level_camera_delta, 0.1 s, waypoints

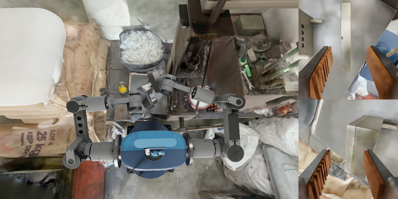R 21 981 422, -34 90 27, 43 41 -80, 30. L 14 985 296, 28 95 14, 46 0 -89, 31. Camera 1223, 1 96 30, 100 -1 0

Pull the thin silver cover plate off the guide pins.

done
